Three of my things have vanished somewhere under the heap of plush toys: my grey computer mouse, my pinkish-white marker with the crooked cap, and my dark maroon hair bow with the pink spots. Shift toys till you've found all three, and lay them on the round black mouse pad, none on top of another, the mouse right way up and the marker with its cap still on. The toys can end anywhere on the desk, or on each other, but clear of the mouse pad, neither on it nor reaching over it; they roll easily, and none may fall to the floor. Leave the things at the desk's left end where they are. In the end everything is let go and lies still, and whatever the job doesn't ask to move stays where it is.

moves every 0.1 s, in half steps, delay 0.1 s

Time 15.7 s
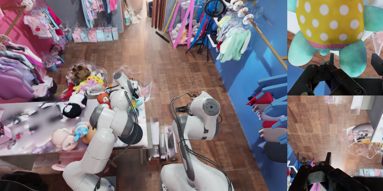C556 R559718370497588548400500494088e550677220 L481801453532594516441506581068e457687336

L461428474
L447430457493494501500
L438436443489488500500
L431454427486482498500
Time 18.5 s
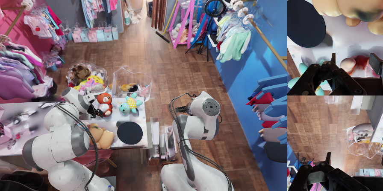C556 R559718370497588548400500494088e550677220 L412779390533594502407532519063e417651293

L425468437485472494500
L422470438485472494495
L420470437486472496495
L420472437486470498500
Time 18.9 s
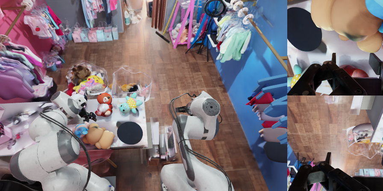C556 R559718370497588548400500494088e550677220 L402777380536593500407536507058e411651285

L420472437486470498500
L420472437485470495500
L419472436485470495500
L417472436484472497500
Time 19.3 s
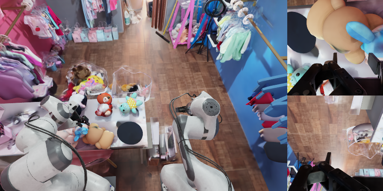C556 R559718370497588548400500494088e550677220 L392775370538593499408538494058e407651277

L416474438486472498500
L437478455487478499500
L441480459489480500500
L447484462488480502500
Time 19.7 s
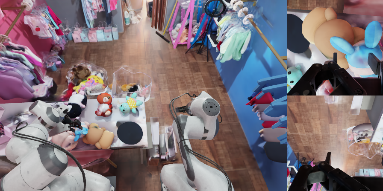C556 R559718370497588548400500494088e550677220 L383773362540592499409539484058e405651272

L447486462488482502500
L451486468488484502500
L458494471489484500500
L465500476489486500500
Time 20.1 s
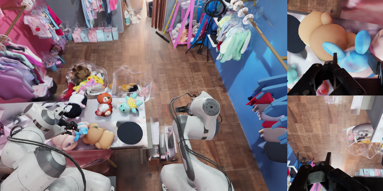C556 R559718370497588548400500494088e550677220 L379773358540592498410539478058e405651270

L468504478491486501500
L469506480490486502500
L469506482490486502500
L468508484490488502500
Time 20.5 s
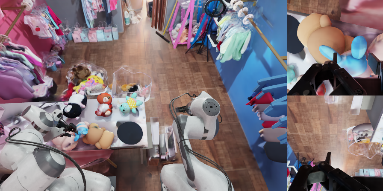C556 R559718370497588548400500494088e550677220 L379774356541591498412540475058e405652269

L465510485492488503500
L466508488491488505500
L466504492491490505500
L467502496493490506500
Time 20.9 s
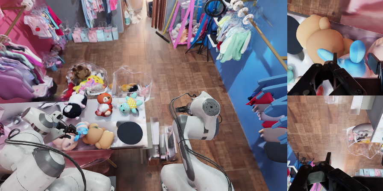C556 R559718370497588548400500494088e550677220 L379775354543590497412540473058e405652269

L466500498493492506500
L466500498493492506500
L466500498493492506500
L467498501495492507500
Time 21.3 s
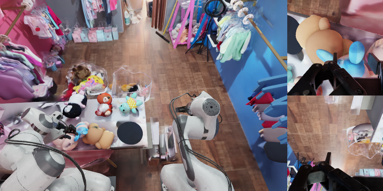C556 R559718370497588548400500494088e550677220 L378776353542591497413540471058e405652270

L474496504496496505500
L485496504
L493498501
hold
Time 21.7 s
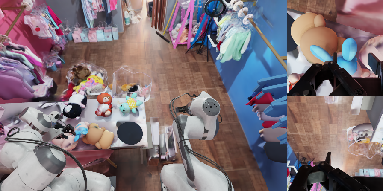C556 R559718370497588548400500494088e550677220 L374776354540592497412537469058e405651271

L505500498
L507498499
L507498499
L507496499
L506496501
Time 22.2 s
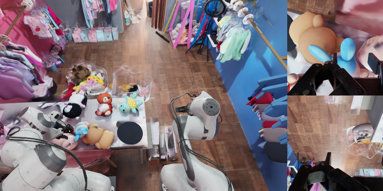C556 R559718370497588548400500494088e550677220 L374776353540592496412537468058e405651272

L506496502
L504496502
L504498502
hold
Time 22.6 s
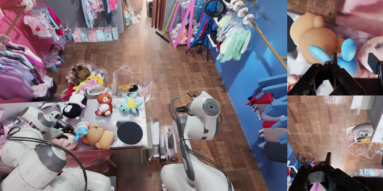C556 R559718370497588548400500494088e550677220 L374776353540592496412537469058e405651272

hold
L509514499
L516530498
L526552496
L530572496503498499500
L529578497
L523578497
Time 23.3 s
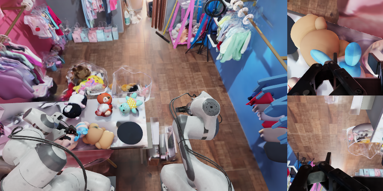C556 R559718370497588548400500494088e550677220 L378780353542591496413538469058e405651274

L514566497
L507556499
L500544500
L496536500
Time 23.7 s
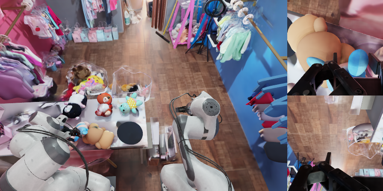C556 R559718370497588548400500494088e550677220 L382787352542590496413539468058e406651279

L494528499
L494524499
L494520499
L494520499
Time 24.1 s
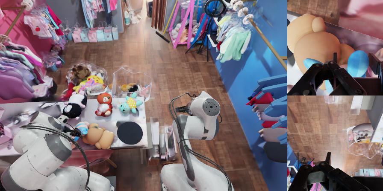C556 R559718370497588548400500494088e550677220 L382789352542591495413539468058e407651282

L494518499503498503460
L494518499503498503460
L496516498503500503460
L497512497501500503460
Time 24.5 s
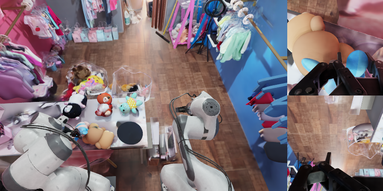C556 R559718370497588548400500494088e550677220 L382790353541591496413538468039e407651282

L498506499502500501466
L500504500500500500471
L501502498500500500473
L501500498500500500473
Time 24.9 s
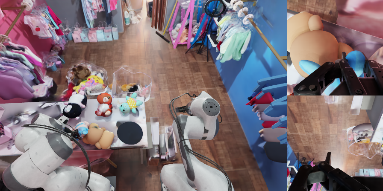C556 R559718370497588548400500494088e550677220 L382792352541591497413538469027e407651283

L501500498500500500474
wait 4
L500492500
L500484500
L500472500
L500460500
L500434500
L504410500
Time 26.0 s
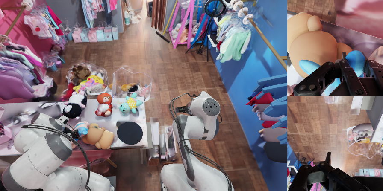C556 R559718370497588548400500494088e550677220 L381791352539592496412537470027e407651281

L504388502501494498490
L501376503504492500490
L499372502507486503490
L498372499508482506490
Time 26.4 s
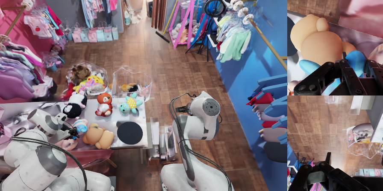C556 R559718370497588548400500494088e550677220 L382779353539592497412536469027e406652269

L484380497512476512490
L467388495515472515490
L461414490513474514490
L465440485509480510490
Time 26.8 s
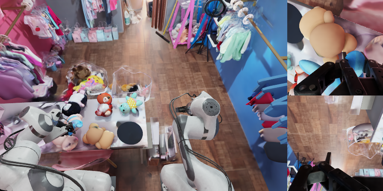C556 R559718370497588548400500494088e550677220 L378765354534594506414534462026e407654254

L474462484504486506490
L479476489502490505490
L480480491499492506490
L479482493499492506490
